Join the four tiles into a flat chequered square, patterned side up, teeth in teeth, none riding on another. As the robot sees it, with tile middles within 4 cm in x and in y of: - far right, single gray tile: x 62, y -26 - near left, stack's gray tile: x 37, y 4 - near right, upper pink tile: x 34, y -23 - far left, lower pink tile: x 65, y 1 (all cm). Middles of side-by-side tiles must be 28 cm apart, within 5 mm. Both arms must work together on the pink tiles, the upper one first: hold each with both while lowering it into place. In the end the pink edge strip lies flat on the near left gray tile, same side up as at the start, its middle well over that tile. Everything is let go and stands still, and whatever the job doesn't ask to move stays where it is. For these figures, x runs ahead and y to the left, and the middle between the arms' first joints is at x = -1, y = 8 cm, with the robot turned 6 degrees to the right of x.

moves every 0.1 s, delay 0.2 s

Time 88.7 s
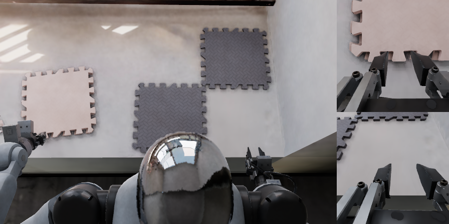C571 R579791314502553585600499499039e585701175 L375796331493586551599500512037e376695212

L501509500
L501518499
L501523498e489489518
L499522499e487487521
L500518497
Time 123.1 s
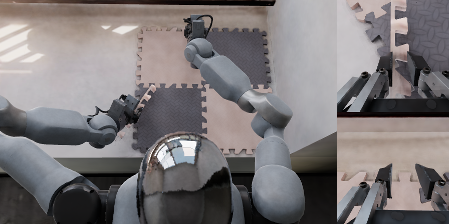C571 R527796455502560580600499498036e577731322 L479800359538576553581500442023e384683313

L561500495500511500490
L554501497500510500490
L532510499500506500490
L516516501e524504515
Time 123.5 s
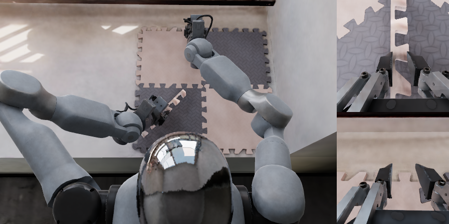C571 R527796455502560580600499498036e577731322 L504800356546576546571500429023e399687327

L503517501e519501511
L501512502
L499505504
L501502501
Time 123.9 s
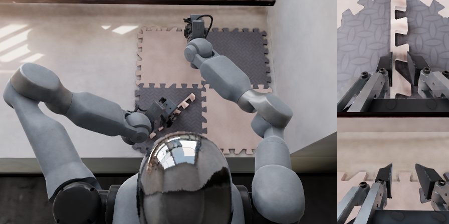C571 R527796455502560580600499498036e577731322 L508806356547576545569500428023e406689332

hold
hold
L501500500500500500531
L501499500500500500531
L500490500500500500527
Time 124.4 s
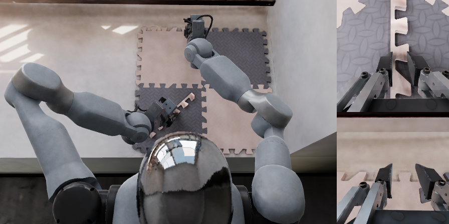C571 R527796455502560580600499498036e577731322 L508806356547576545569500428025e407688332

L501482500500500500510e502480503
L498467499e495470498
L496458495
L494456492
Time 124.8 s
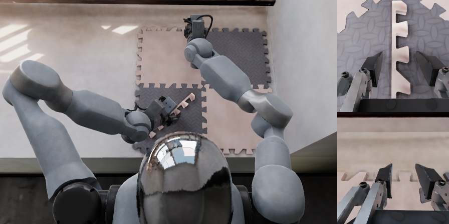C571 R527796455502560580600499498036e577731322 L508800356547576545569500428053e405683331

L495457491
L496467493
L498477495
L499488497
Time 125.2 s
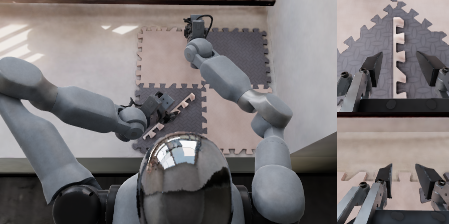C571 R527796455502560580600499498036e577731322 L505785354547576545569500428053e400673328

L500494499
hold
hold
hold
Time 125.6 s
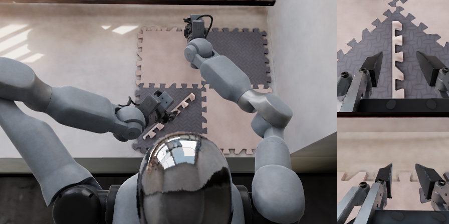C571 R527796455502560580600499498036e577731322 L504782353547576545569500428053e399670326

hold
hold
hold
hold
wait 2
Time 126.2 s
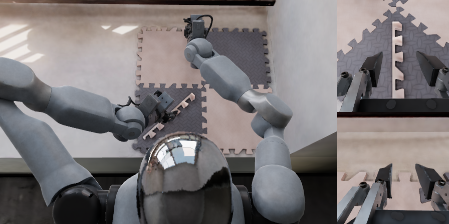C571 R527796455502560580600499498036e577731322 L504782353547576545569500428053e398670326

hold
hold
hold
hold
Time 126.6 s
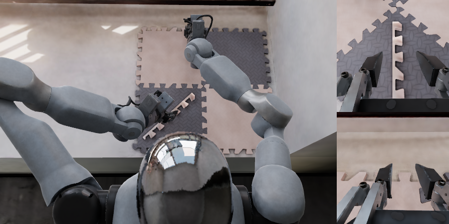C571 R527796455502560580600499498036e577731322 L504782353547576545569500428053e398670326

hold
hold
hold
hold
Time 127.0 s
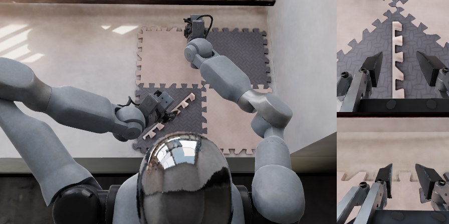C571 R527796455502560580600499498036e577731322 L504782353547576545569500428053e398670326

done
